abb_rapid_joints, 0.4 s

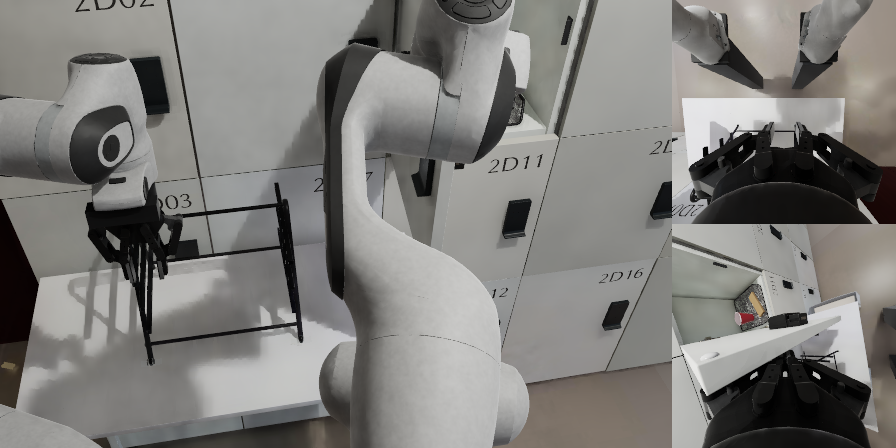R joints -21 -71 2 -146 6 114 42, 298 -328 557, 62 -15 -77, -74 23 -63, 1. L joints -29 -33 4 -145 -2 103 110, 296 97 319, -16 1 -99, 0 100 1, 36. Camera -447 -60 1063, 72 -13 -68, -18 -98 0
T_ROB_R: MoveAbsJ [-20.5,-70.7,1.7,-146.1,6.1,114.3,41.6], vmax, fine, tool0;
T_ROB_R: g_MoveTo 1.1;
T_ROB_L: MoveAbsJ [-28.6,-33.3,3.7,-145.1,-1.9,103.3,109.7], vmax, fine, tool0;
T_ROB_L: g_MoveTo 35.6;

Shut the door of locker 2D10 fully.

T_ROB_R: MoveAbsJ [-20.6,-66.5,-8.1,-145.8,1.8,119.1,31.3], vmax, fine, tool0;
T_ROB_R: g_MoveTo 0.0;
T_ROB_L: g_MoveTo 36.1;
